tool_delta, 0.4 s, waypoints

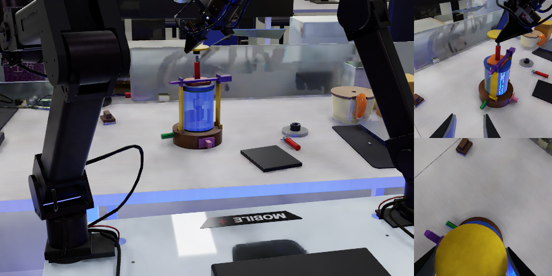R -21 210 1165, -48 79 38, 62 -1 79, 58. L -209 190 991, 57 20 79, 81 0 -59, 24. Camera 437, 0 35 94, 100 -1 0

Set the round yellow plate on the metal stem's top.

R497499502501499500459 L500500500500500500501
